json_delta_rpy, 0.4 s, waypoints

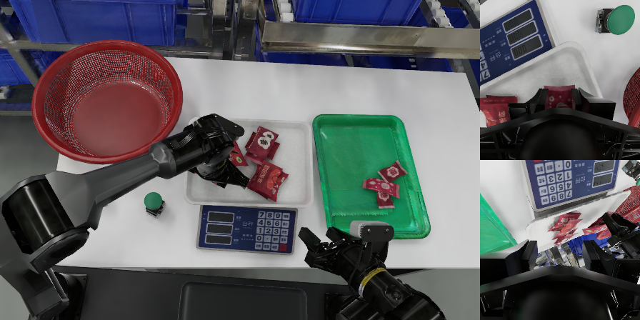R 135 -204 191, 66 43 -62, -18 89 42, 56. L 262 16 128, 13 -2 -99, 39 92 3, 34. Camera -26 4 857, 41 -6 -91, 7 -99 10

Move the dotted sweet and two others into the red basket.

{"right": {"position": {"x": 0.0, "y": 0.1, "z": -0.2}, "rotation": {"roll": -0.1, "pitch": 0.0, "yaw": 0.0}, "grip": 0.66}, "left": {"position": {"x": 2.1, "y": -2.4, "z": 6.8}, "rotation": {"roll": -1.7, "pitch": -1.0, "yaw": 0.2}, "grip": 0.00}}
